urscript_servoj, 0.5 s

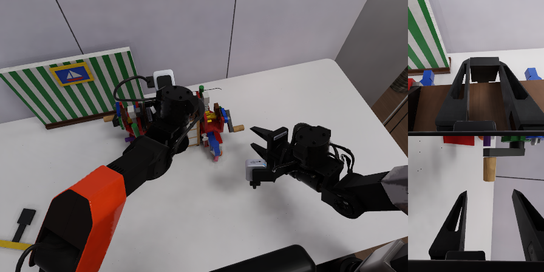R joints 24 94 -24 -46 -2 -80, 355 -183 103, 84 33 -42, 45 -2 89, 45. L joints -44 131 -102 -9 38 -13, 510 3 150, 94 -5 -34, -5 -100 0, 28. Camera 58 25 663, 51 -13 -85, -26 -97 0
servoj([0.4123, 1.6327, -0.4185, -0.8086, -0.0374, -1.3908]) # right
rq_move(132) # right
servoj([-0.7659, 2.2844, -1.7753, -0.1507, 0.6609, -0.2231]) # left
rq_move(180) # left

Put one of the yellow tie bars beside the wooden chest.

rq_move(131) # right
servoj([-0.7642, 2.2873, -1.7784, -0.1367, 0.6608, -0.2232]) # left
rq_move(143) # left
